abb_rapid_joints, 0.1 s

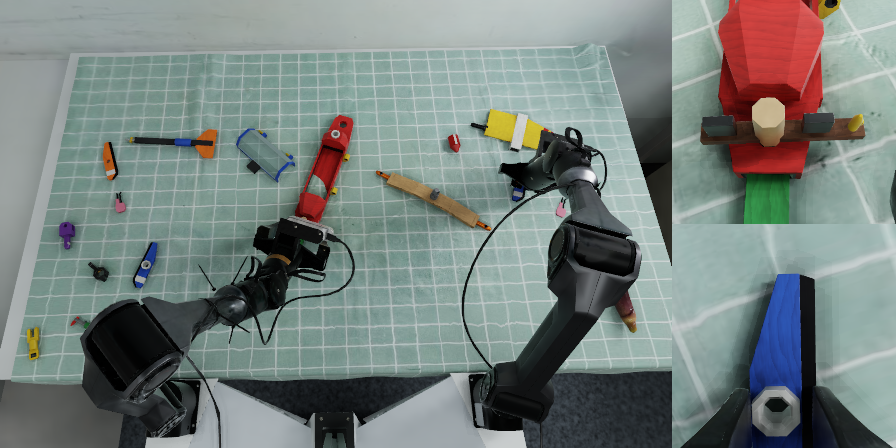R joints -17 123 -84 1 39 0, 447 -429 15, 26 -6 -96, -30 -96 -3, 25. L joints -46 101 -38 -56 -24 34, 317 66 43, 68 -24 -69, -34 -94 -1, 96. Camera 6 0 928, 36 -1 -93, -2 -100 0
T_ROB_R: MoveAbsJ [-17.0,122.8,-83.6,1.3,39.2,-0.2], vmax, fine, tool0;
T_ROB_R: g_MoveTo 25.4;
T_ROB_L: MoveAbsJ [-46.4,100.6,-37.5,-56.2,-24.1,33.6], vmax, fine, tool0;
T_ROB_L: g_MoveTo 96.5;

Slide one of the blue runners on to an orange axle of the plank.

T_ROB_R: MoveAbsJ [-17.0,122.1,-84.1,1.3,40.4,-0.2], vmax, fine, tool0;
T_ROB_R: g_MoveTo 12.9;
T_ROB_L: g_MoveTo 96.6;
